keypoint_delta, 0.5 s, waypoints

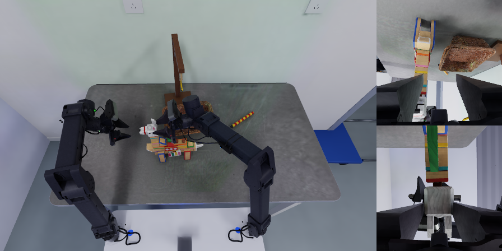R -132 678 438, -96 26 -10, 10 -3 -99, 41. L -259 725 453, 70 68 20, -30 2 95, 46. Camera 955, 1 83 56, 100 -1 0

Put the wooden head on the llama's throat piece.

R500504501504498460496501541 L500500500498501504501500496
